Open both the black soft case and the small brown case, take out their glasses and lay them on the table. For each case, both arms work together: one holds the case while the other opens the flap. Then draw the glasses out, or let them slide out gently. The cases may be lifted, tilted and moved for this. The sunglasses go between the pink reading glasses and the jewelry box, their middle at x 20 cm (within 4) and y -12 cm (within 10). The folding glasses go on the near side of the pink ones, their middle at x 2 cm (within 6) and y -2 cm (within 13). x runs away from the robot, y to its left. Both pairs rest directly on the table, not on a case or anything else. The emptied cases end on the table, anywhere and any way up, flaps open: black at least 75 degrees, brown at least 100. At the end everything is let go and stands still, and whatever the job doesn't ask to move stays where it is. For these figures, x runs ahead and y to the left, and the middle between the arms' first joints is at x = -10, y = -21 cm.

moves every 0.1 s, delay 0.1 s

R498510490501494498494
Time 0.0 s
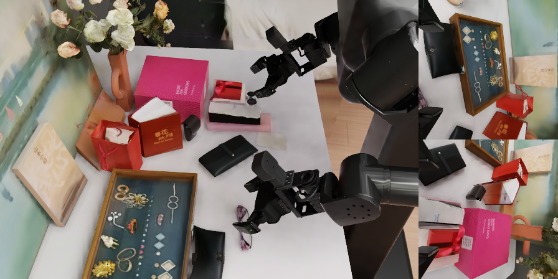C546 R530715518420561499498498600108e652650516 L516717406424562522528499596108e635650376

R496521479501488496494
R493535465502479493500e476518546
R491544456503473491500e463524553
R490546453503470490500
R488545453503471491500
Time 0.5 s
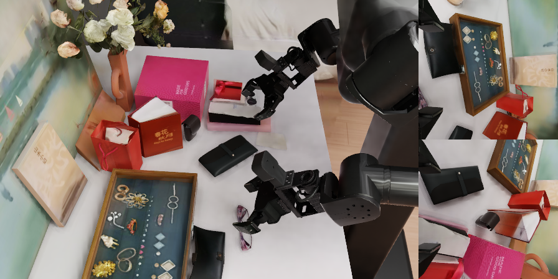C546 R528731502433570477465498594102e643657529 L516717406424562522528499596108e635650376

R489536463503477494500
R491527472502483495500
R495514486501491497500
R496503497
hold
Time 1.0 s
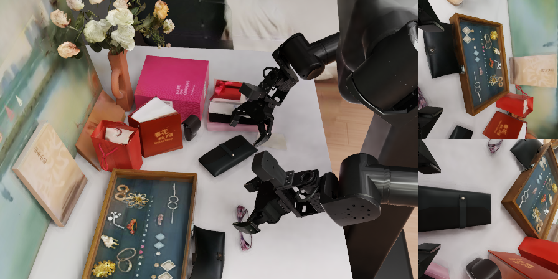C546 R525745488449577460438500579102e624667537 L516717406424562522528499596108e635650375

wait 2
R494510495
R488520490
R486520487 Le494497481
R487518489 Le492496474
R489514491
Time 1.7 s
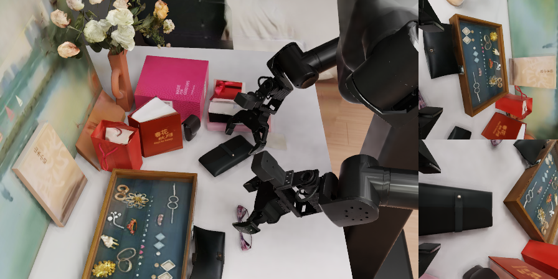C546 R521754484450577461438500578102e620670534 L516717405424561522528499596108e634649372

R490511493
R494505496500500501460 Le494497484
R497501498500500500460 Le494497483
R499500499500500500460
R499500499499500500460
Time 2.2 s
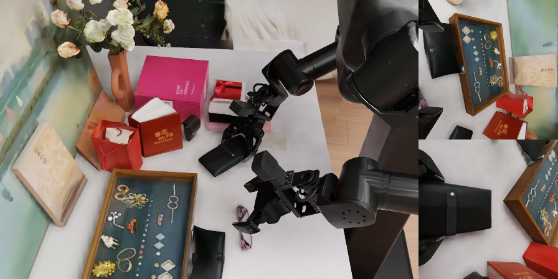C546 R518756483450577461438499578082e617672532 L516717406424561522528499596108e632648368

R500500499499500500460
R500500499500500500460
R501489496 L503497506507502500500
R501478494 L505494512514504501500
R501462487497502505490 L508492516523506501500
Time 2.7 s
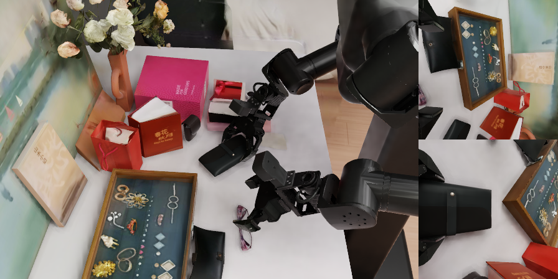C546 R518752481450577461438500578082e619671531 L517715409425558532531489594108e632648366

R502453482495504509490 L511489521530507501500e497492485
R505448475491506513490 L511490521530507500500e492497483
R504445471488508517490 L512492524530509499500
R507445470487509518490 L508491530530510497483
R508446470488509518490 L504491533529511495483
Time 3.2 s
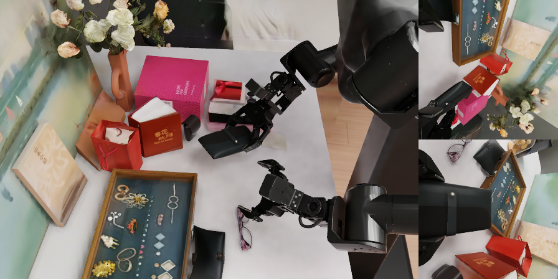C546 R518725469427554458448498586082e632666527 L523709423433528569543439566104e629648362

R508459475491507513490 L500491538528513492463
R507470481492504509490 L499492540527515490472
R502484491496502505490e502497503 L497492533521513493471
R501496497e497500507 L496495525515509494484
L497498513508505497491
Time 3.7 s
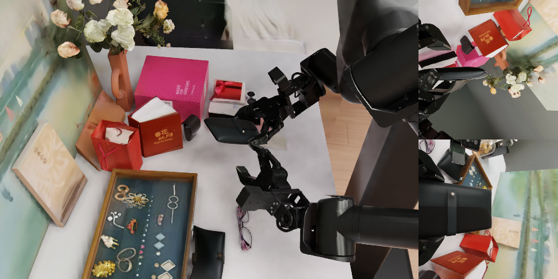C546 R521712461417538459455500589082e639662524 L524705441453501588541412523057e618658361

L497499503
L498500499
hold
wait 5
L493499512
L487499523
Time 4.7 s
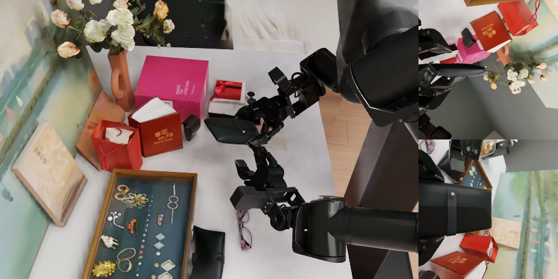C546 R521712461417538458455500589082e639663525 L523705442455500589542412521055e614661362

L485497527
L486498525
L489499521
Re497501506 L492499518
Re497501506 L496500510500500500460
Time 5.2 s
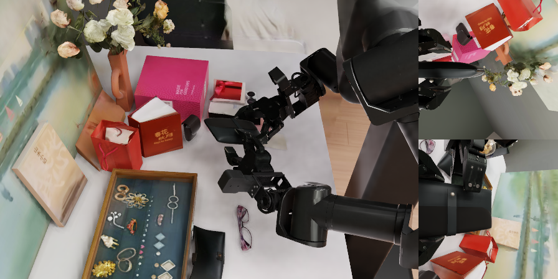C546 R521712461417538459455500589082e638663525 L516705454455500589542412521055e609667368

L499499503500500500460e497500497
L501500500500500500460e498499495
L500501500500500500475
L500501501500500500476
L500501500500500500476
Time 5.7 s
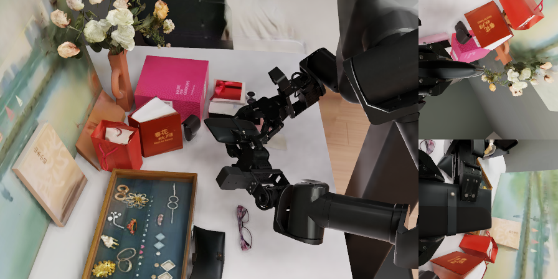C546 R521712461417538458455500589082e638663526 L516704455455499589542412521025e608668368

R501500500500500500521
R501500500500500500521
R500500500500500500519
R501501501500500500507
R509490505
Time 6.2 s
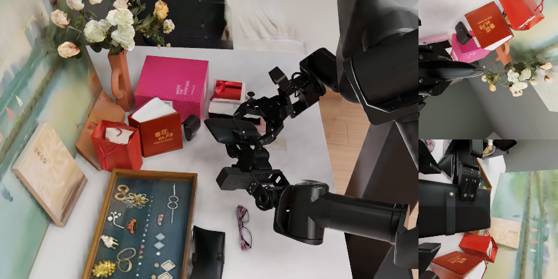C546 R521711461417537458455500589102e639661527 L516705455455500589542411521025e608668368

R516479509501500498500 Le497499494
R515483511503503499489 L502497501496500508490e499497493
R511490512504505502489 L504495501492500516490
R508500511505507502481 L508492501490500521490
R505505511505509502487 L510493501488500525490
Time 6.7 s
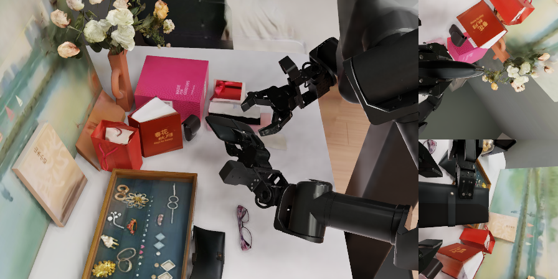C546 R526705466415538465460495591092e644657529 L516703455454500589556422529025e609667366

R503507508502509502481 L511493502488500525490
R502509507501508502487 L510494502489500523490
R497509502500505504492 L508497501493500515490
R492510496499502505500 L505499501496500508490
R493506497 L503499501498500504490
